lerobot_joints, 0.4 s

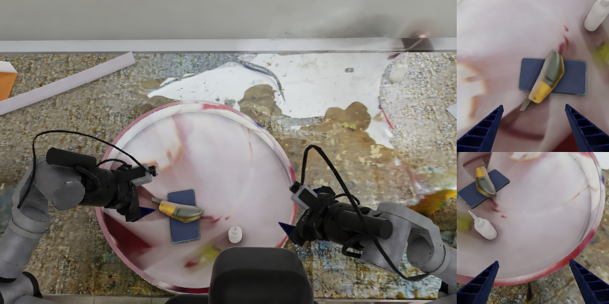R joints -38 -80 -8 -145 -98 75 -73, 315 -123 158, 45 56 -69, 81 -58 6, 91. L joints -30 88 6 -111 114 84 129, 358 245 137, 23 -53 -81, -96 -28 -9, 81. Camera -1 4 1050, 47 3 -88, 2 -100 -3
{"right_j1.pos": -38.4, "right_j2.pos": -79.7, "right_j3.pos": -8.1, "right_j4.pos": -144.6, "right_j5.pos": -97.9, "right_j6.pos": 75.4, "right_j7.pos": -72.9, "right_grip.pos": 88, "left_j1.pos": -30.0, "left_j2.pos": 88.0, "left_j3.pos": 6.0, "left_j4.pos": -110.7, "left_j5.pos": 114.4, "left_j6.pos": 83.9, "left_j7.pos": 129.3, "left_grip.pos": 78}

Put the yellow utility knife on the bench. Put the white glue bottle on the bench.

{"right_j1.pos": -63.9, "right_j2.pos": -72.7, "right_j3.pos": 15.9, "right_j4.pos": -140.2, "right_j5.pos": -100.9, "right_j6.pos": 81.4, "right_j7.pos": -71.7, "right_grip.pos": 87, "left_j1.pos": -50.9, "left_j2.pos": 79.5, "left_j3.pos": -12.5, "left_j4.pos": -101.3, "left_j5.pos": 111.3, "left_j6.pos": 95.6, "left_j7.pos": 140.6, "left_grip.pos": 78}
